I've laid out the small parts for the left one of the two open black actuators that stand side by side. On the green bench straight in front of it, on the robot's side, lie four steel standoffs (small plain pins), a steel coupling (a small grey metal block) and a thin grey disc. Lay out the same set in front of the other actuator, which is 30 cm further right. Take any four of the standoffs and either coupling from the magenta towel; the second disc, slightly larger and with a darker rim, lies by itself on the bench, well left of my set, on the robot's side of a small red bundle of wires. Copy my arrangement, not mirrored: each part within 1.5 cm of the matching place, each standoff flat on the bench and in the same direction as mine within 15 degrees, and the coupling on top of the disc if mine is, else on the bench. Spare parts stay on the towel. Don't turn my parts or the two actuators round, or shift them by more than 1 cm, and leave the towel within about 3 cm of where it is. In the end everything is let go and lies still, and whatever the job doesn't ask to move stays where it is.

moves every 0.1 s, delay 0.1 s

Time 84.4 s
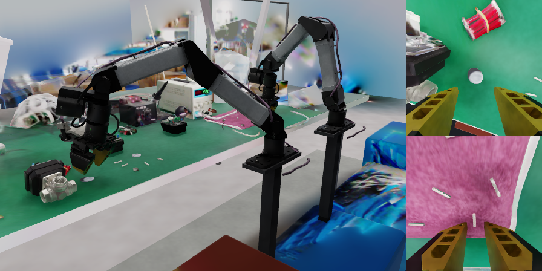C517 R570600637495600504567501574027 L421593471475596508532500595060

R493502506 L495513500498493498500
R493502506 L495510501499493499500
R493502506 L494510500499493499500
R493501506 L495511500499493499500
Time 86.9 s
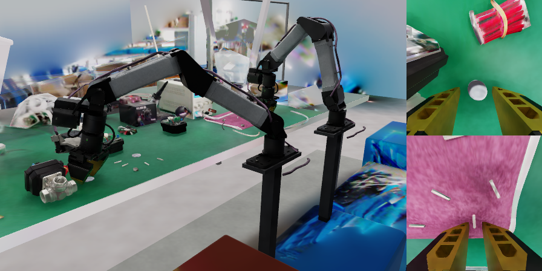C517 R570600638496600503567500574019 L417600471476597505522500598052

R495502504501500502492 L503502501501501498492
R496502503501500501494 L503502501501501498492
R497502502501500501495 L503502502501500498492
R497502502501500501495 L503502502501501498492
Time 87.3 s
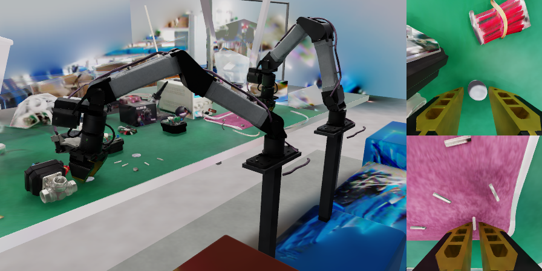C517 R569600638495600504567500574008 L417600471476597505522500598040

R498502501500500501495 L502502502501500498492
R499502500 L501502501500500499492
R499502500 L501502501500500499492
R499502500 L502502501501500500492
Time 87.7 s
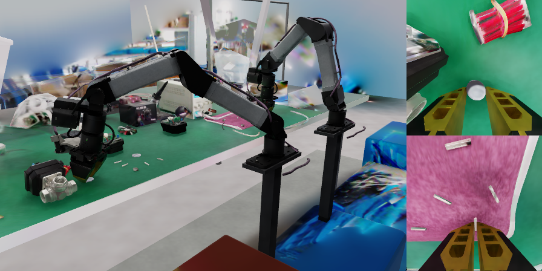C517 R569600639495600504567500574003 L417600471476597505522500598031

R499502500500500500506 L502502501501500500495
R499501500 L501502501500500500495
R499493500502500502500 L504494501500500500506
R499486500504500504500 L507487501
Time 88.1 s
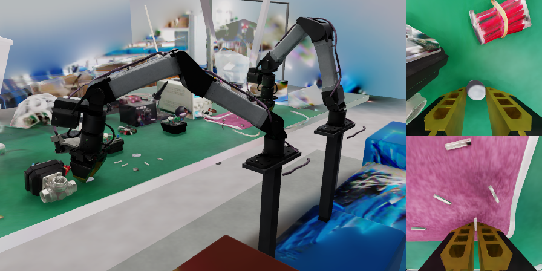C517 R569600639495600504568500574003 L417600471476597505522500598031

R500471499507500508500 L510473499500500502500
R501457498510500512500 L512459499499499504500
R501460498508500510500 L509460499499500504500
R502471497505500506500 L500460497499500506500
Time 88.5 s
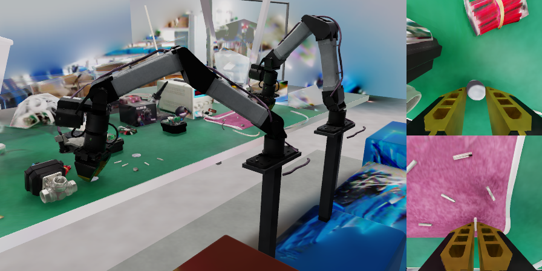C517 R568594639488599510568501574003 L422600472480598506522498598031

R504487495 L491462495498500509500
R507494493 L489463494498500510500
R507494493 L488462494498499510500
R507494493 L488463494498500510500
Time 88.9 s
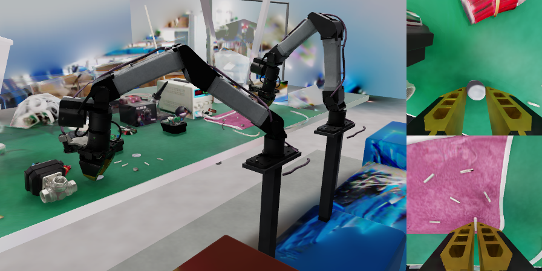C517 R567590640484598514568501574003 L424599473482598507521497598031

R507494493 L488465494498500510500
R506494494 L490472496498500508500
R504495496 L492483498498500506500
R502498498 L494494499499500503500
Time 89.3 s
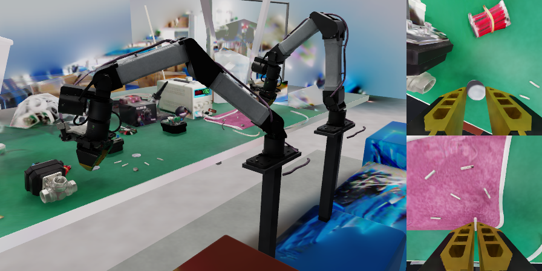C517 R568589639484598513568501574003 L422591471475597505521500598031

L496502500
L498503500
L498503500
L498503500
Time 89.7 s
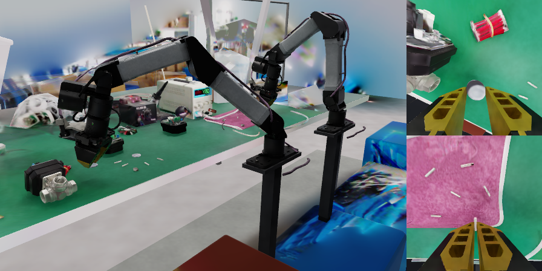C517 R569589638485598513568501574003 L421589471474596505521501598031

L499504501
L500505501
L501505501
L501506500
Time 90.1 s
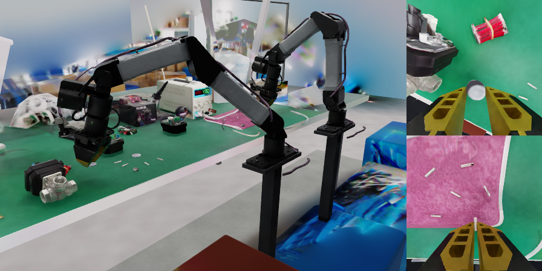C517 R569589638485598513568501574003 L420589471472596504521501598031

L501505500
L501505500
R492497490499500500500 L501505500
R484493480498501500500 L501505500
R477492470497502500500 L502505500
R474491468496503500500 L502503500
R473491469496505500500
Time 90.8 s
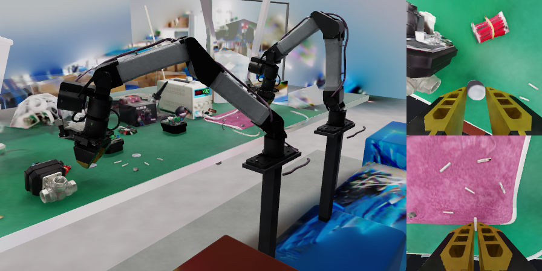C517 R564588630485598510566502575003 L421590471473596505521501598031

R482494481497505499500
R483499479497506498500
R482502475496506496500
R478502470496506496500
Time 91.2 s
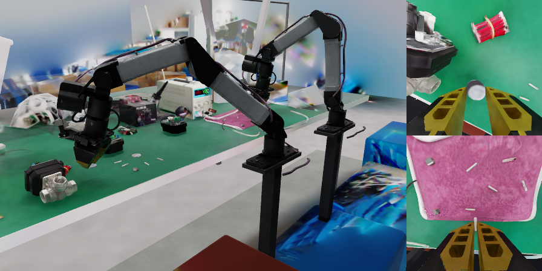C517 R556586622485598508567505574003 L421590471473596505521501598031

R481501476497504497500
R482501478497505497500
R481501476497505496500
R476502470497505496500
